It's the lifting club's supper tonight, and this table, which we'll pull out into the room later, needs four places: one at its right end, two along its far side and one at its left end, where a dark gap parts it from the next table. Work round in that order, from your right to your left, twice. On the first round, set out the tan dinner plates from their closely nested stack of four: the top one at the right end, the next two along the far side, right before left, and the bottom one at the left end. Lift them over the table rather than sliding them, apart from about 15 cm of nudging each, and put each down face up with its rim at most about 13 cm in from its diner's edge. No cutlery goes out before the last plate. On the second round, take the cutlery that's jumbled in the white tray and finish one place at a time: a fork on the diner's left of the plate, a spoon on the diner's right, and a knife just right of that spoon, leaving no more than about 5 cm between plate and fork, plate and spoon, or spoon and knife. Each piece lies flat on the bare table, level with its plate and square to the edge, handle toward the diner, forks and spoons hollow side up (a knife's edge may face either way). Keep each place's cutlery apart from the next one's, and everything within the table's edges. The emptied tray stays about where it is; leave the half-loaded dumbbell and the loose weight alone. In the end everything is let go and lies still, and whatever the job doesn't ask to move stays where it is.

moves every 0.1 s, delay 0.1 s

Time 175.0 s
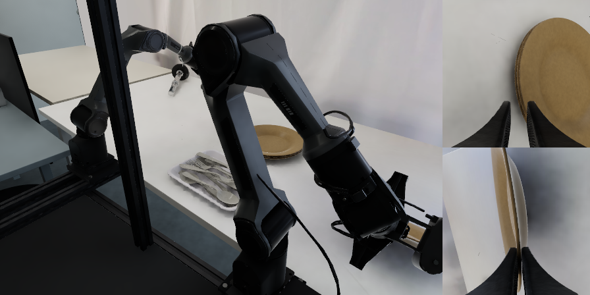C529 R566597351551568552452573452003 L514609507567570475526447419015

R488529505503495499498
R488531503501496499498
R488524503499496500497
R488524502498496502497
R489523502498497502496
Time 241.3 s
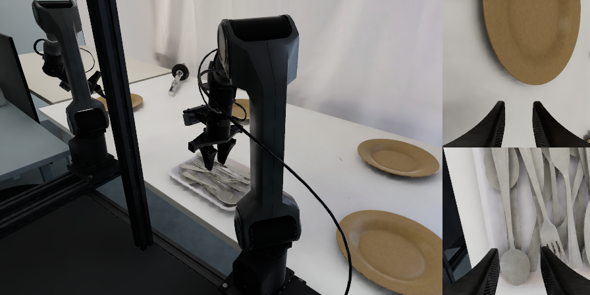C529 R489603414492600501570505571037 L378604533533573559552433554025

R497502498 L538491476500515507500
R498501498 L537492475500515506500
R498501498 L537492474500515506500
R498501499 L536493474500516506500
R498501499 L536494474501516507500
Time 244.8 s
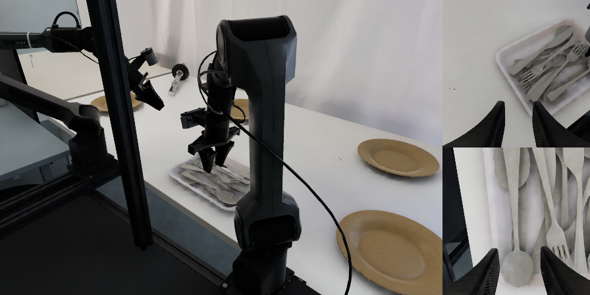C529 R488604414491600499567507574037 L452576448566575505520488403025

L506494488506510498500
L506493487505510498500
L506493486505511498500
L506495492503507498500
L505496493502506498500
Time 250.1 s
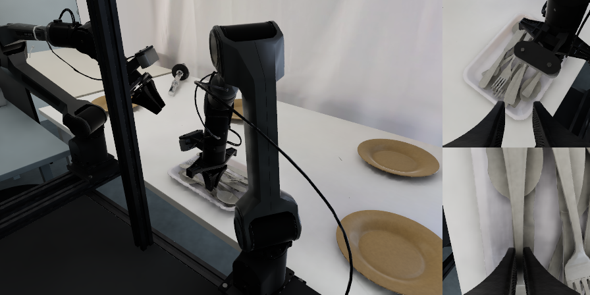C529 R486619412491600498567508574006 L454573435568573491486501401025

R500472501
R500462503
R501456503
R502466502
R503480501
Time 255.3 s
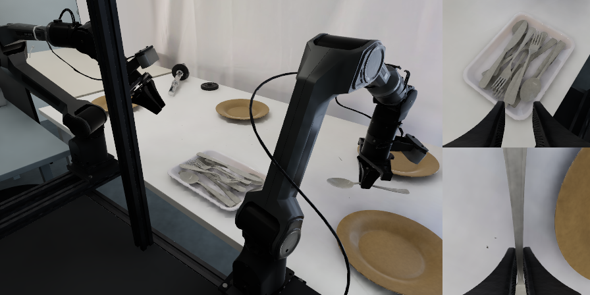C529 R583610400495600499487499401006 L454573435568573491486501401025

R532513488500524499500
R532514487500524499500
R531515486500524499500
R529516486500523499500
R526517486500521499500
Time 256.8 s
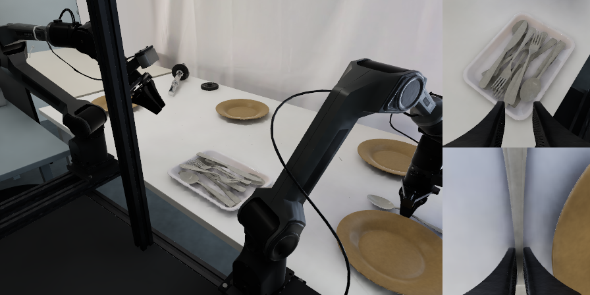C529 R604623389497600501433499425006 L454573435568573491486501401025

R499504500499500501515
R499502500499500501509
hold
hold
hold
R499486501
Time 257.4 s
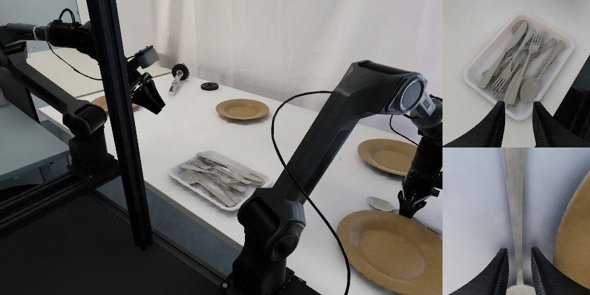C529 R604624389497600500433498426020 L454573435568573491486501401025

R498474500
R492459496500500500512
R486449493500500500512
R488462494500500500505
R491480496
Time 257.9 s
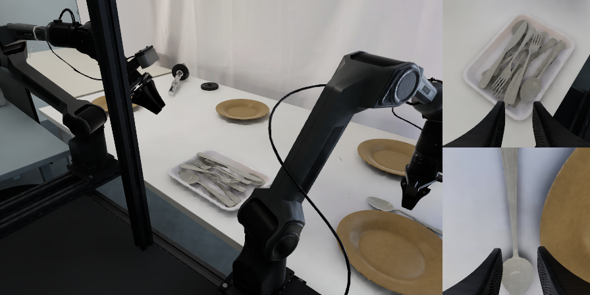C529 R603612389498600500433499426031 L454573435568573491486501401025

R495494498
R496498498
R496498498
R497498498
R497498499
R497499499
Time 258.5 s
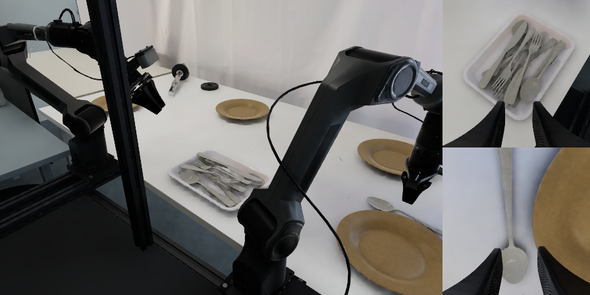C529 R602609388497600500433498426031 L454573435568573491486501401025

R498499499
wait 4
R499500502500499500500
R497500505501496500500
R494500510501491500500
R490499517501486500500
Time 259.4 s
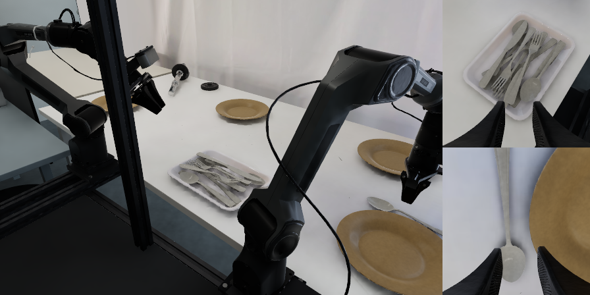C529 R601609388497600500434498425031 L454573435568573491486501401025

R485499524501480500500
R480499529501475500500
R475499533502471500500
R471499536502467501500
R467499539503464501500
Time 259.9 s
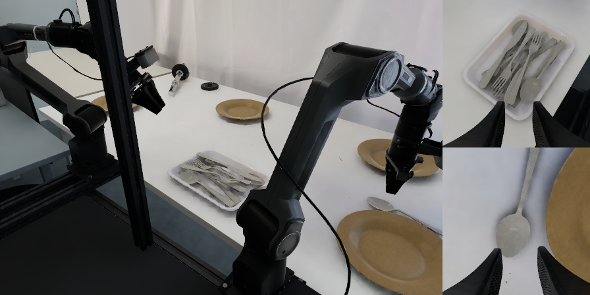C529 R594609398497600499462498408031 L454573435568573491486501401025

R462498541503460501500
R456498541503457501500
R452498541503455501500
R447499540504453502500
R443499539504451502500
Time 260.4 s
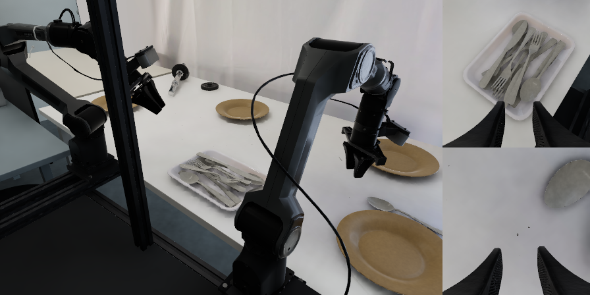C529 R577608414497600500520500402031 L454573435568573491486501401025

R440499536504450502500
R437498533504449503500
R435498529504448503500
R433498525504448503500
R431499520505448503500
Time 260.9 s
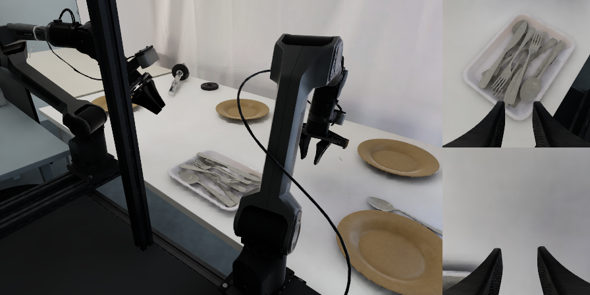C529 R551607428493600500581505441031 L454573435568573491486501401025

R431499516505449504500
R432499512505450504500
R433499508505451505500
R435499503505453505500
R437498500504455505500
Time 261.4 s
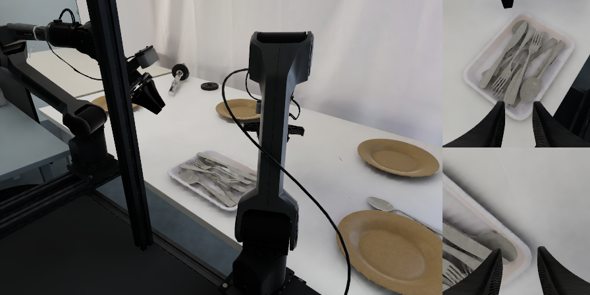C529 R523607434489599499599511511031 L454573435568573491486501401025

R441498497504458505500
R445498494504461505500
R450499492504464505500
R455499491503467505500
R461499491503471505500
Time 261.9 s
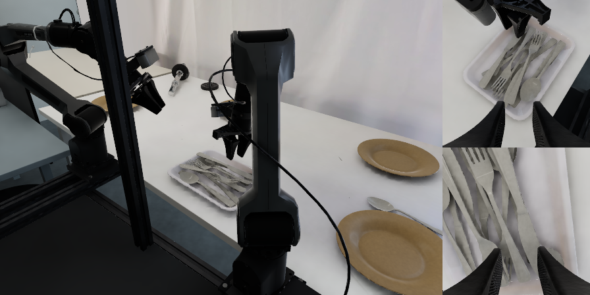C529 R500607431486599495576514564031 L454573435568573491486501401025

R466498492502475505500
R472498492502480504500
R479499494502485504500
R486499496501491503500
R491499499501496503500
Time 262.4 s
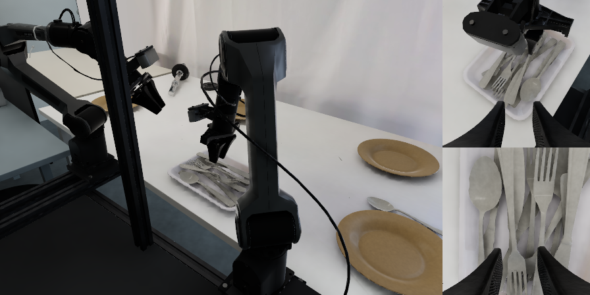C529 R489606427484598492552515584031 L454573435568573491486501401025

R494499501
R496499501
R496499501
R496500502
R497500502
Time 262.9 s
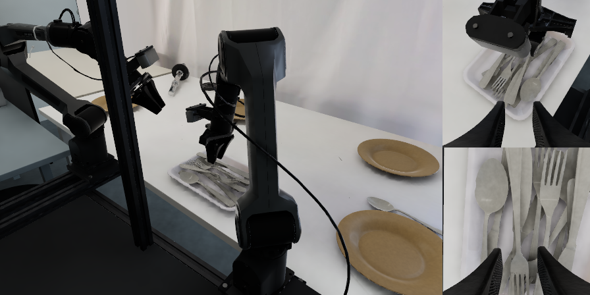C529 R488606427483598492549515586031 L454573435568573491486501401025

R498500502
hold
hold
hold
R498510501500500500495
R496517500500500500495
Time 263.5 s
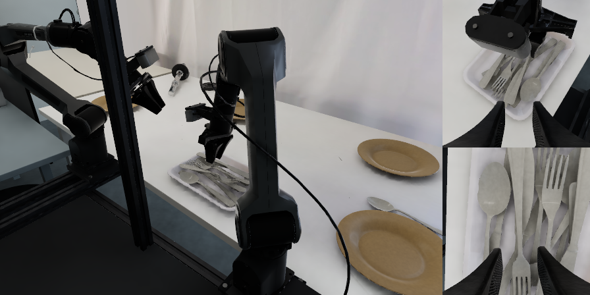C529 R487606427482598492549516586030 L454573435568573491486501401025

R495520499500500500494
R496520499499500500494
R496518499
R497516499
R497513499
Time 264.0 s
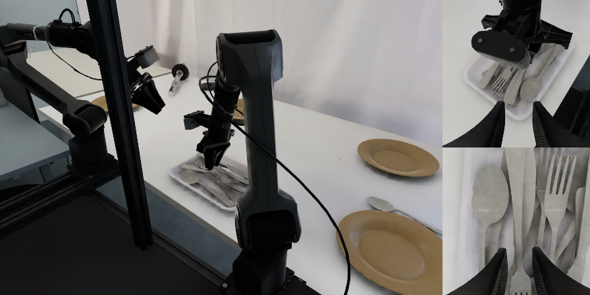C529 R486612427481598493549516586022 L454573435568573491486501401025

R498512499
R498511499
R498512498
R498512498
R499510498
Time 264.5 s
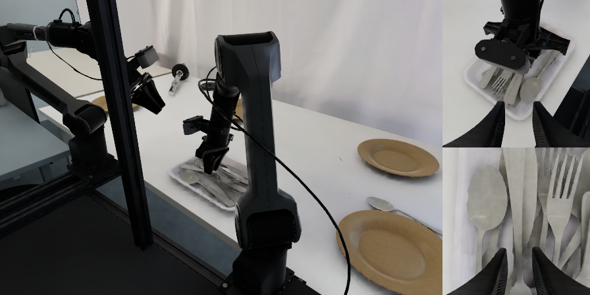C529 R485616427481598493549516586022 L454573435568573491486501401025

R499507498
R499505499
R499504499
R499504498
R500503499
R500503499
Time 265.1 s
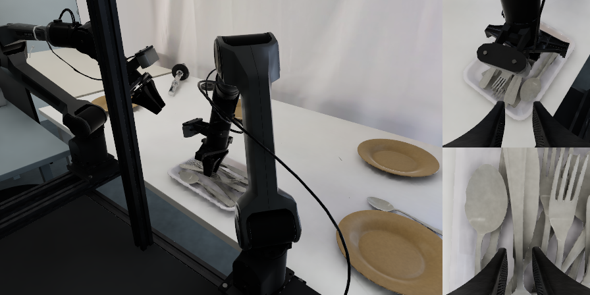C529 R485617427481598493549516586022 L454573435568573491486501401025

hold
hold
hold
hold
R500500500500500500478
R500500500500500500478
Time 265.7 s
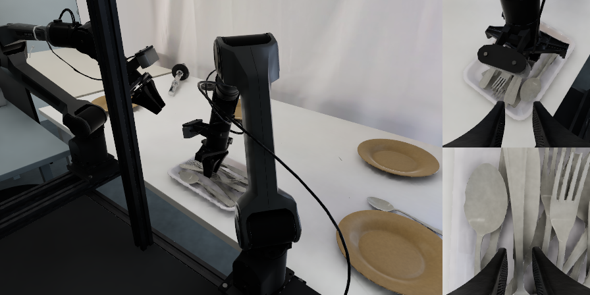C529 R485618426481598492549516586015 L454573435568573491486501401025

R500500500500500500493
R500500500500500500495
R500500500500500500495
R500500500500500500495
R500494500
R500488500
R500481499
R501475498
R503467494
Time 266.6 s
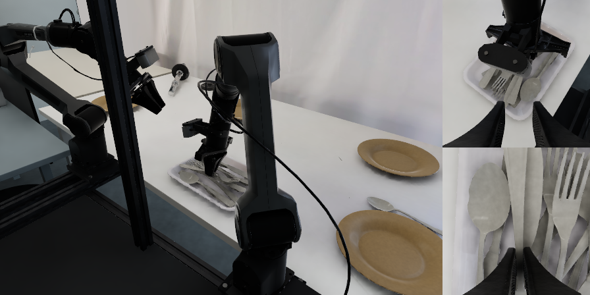C529 R485616426481598491549517586006 L454573435568573491486501401025

R505463490
R506472492
R506483495
R505492498
R505495499
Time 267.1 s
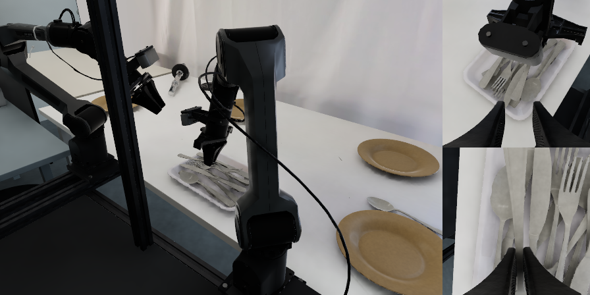C529 R484607424480598493549516586006 L454573435568573491486501401025

R505495499
R505495499
R504495500
R502497500
R501498501
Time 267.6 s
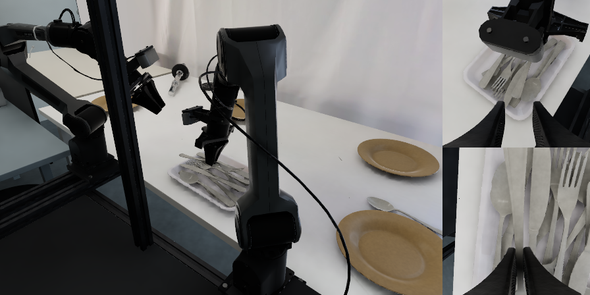C529 R486607423481598492549516586006 L454573435568573491486501401025

R500498502
R499499501
R499499502
hold
hold
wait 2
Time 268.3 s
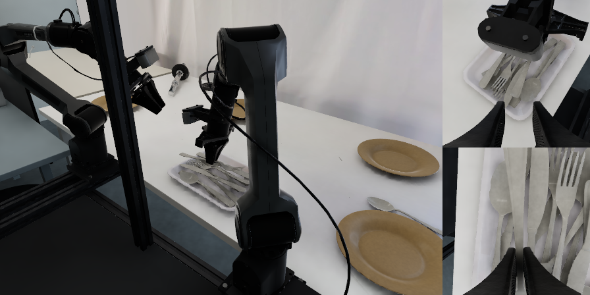C529 R486606423481598492549516586006 L454573435568573491486501401025

hold
R510500495499508499506
R520500489499516499500
R529500485498522498500
R532502484498524498500
R532502485498524498500
R531502484499525498500
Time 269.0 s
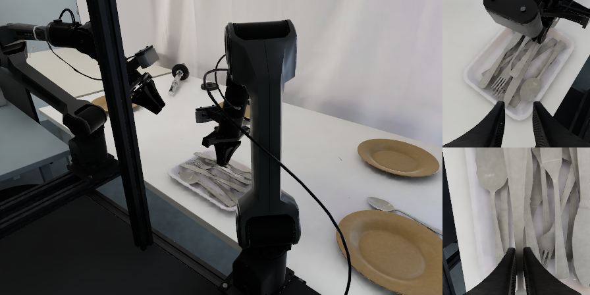C529 R494605419481598494568517571006 L454573435568573491486501401025

R531502484499525498500
R531502484499525498500
R531503483499524498500
R531503482499524498500
R530503482499524498500
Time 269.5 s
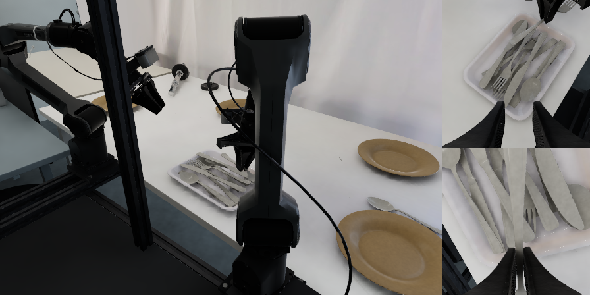C529 R507604412483598498589517543006 L454573435568573491486501401025

R530504482499524498500
R529504481499524498500
R529504480499525497500
R528505480498525497500
R528505479498525497500
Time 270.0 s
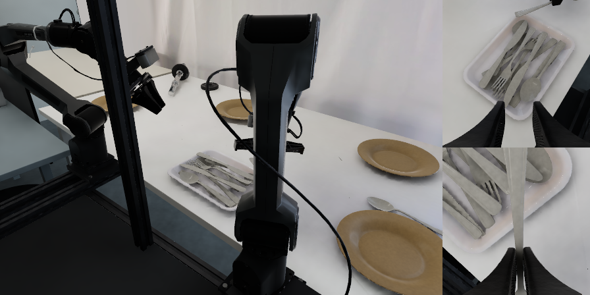C529 R519604404485599502598514510006 L454573435568573491486501401025

R527506479499524498500
R527506478499524498500
R526506478499524498500
R525506478499524497500
R524507477498524497500
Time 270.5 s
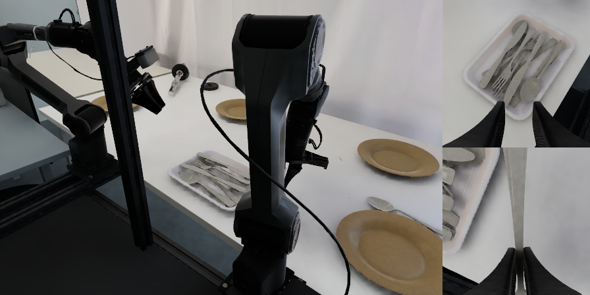C529 R530605396489599504596511475006 L454573435568573491486501401025

R523507476498524497500
R523507476499524497500
R522506476499524497500
R521506475499524497500
R521506475499524497500
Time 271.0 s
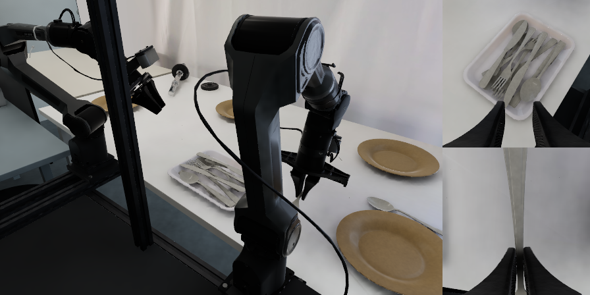C529 R540606386494600504582507443006 L454573435568573491486501401025

R520506474499524497500
R519505474499524497500
R517505473498524498500
R516504473498524498500
R515504472499524497500
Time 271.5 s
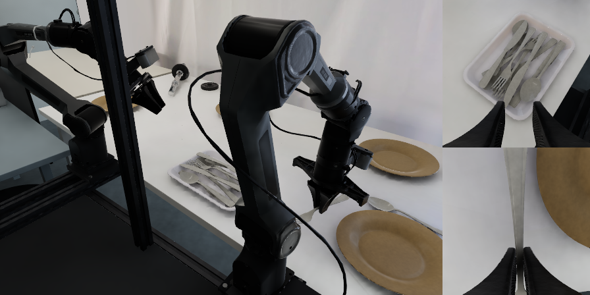C529 R548607376499600504558504419006 L454573435568573491486501401025

R514504472499524497500
R513503472499524497500
R512503472499524497500
R510503472499524497500
R509503472499524497500
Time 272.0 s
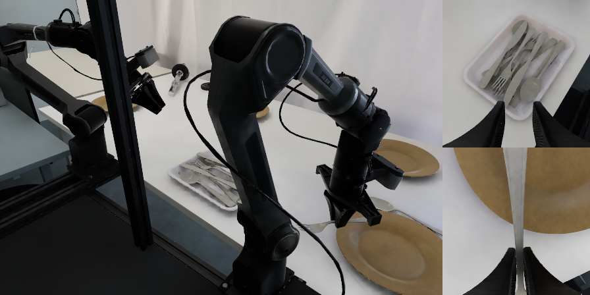C529 R553607365503600502526501404006 L454573435568573491486501401025

R508503471499524497500
R507503471499524497500
R506504472499524497500
R505504473499524497500
R504507473499524498500
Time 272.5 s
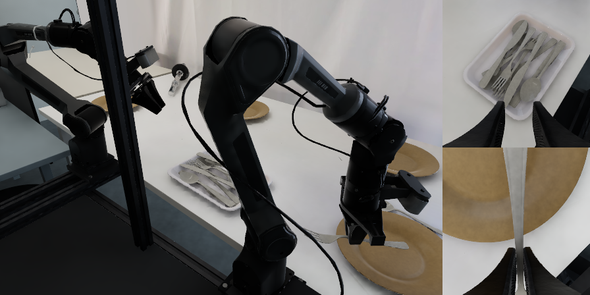C529 R557607353507600499491499400006 L454573435568573491486501401025

R502508473500524498500
R501512475500523499500
R500515476500523499500
R499520479500522500500
R497525481500521501500
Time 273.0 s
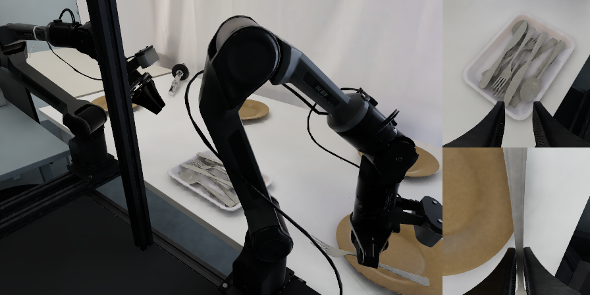C529 R558609343508600496458500409006 L454573435568573491486501401025

R496529484501519502500
R495531486501518502500
R496532490501514502500
R496532493501511501500
R497523496501506500500
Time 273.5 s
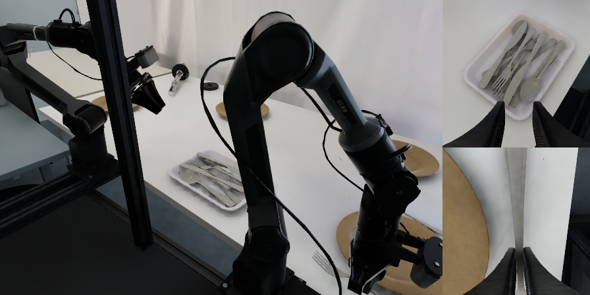C529 R557620337505600495436500423006 L454573435568573491486501401025

R497513498
R497507500
R496505500
R495505501
R495505501
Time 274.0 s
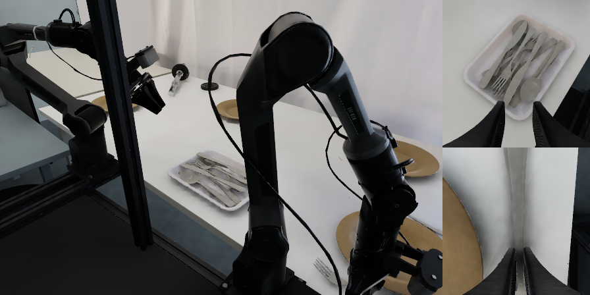C529 R557623336506600495433501425006 L454573435568573491486501401025

R496505501500500502515
R496504501500500502515
R497502501500500501509
hold
hold
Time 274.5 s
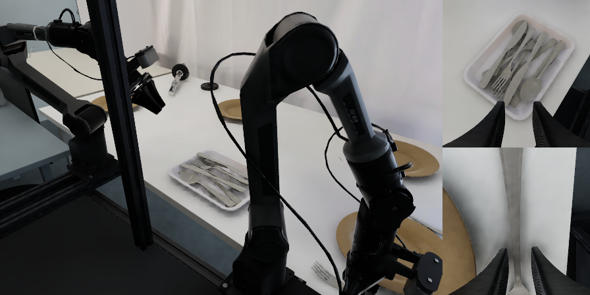C529 R556625336504600496433499425020 L454573435568573491486501401025

hold
R501487500
R501474499
R501459499500500500511
R501451500500500501511
R500464501500500501505
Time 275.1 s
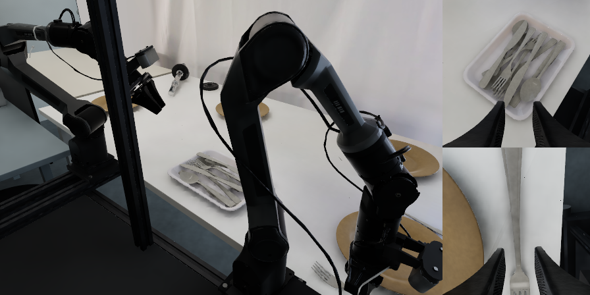C529 R556617336506600495433500426028 L454573435568573491486501401025

R499480501
R499492501
R502495500
R503495500
R503495500
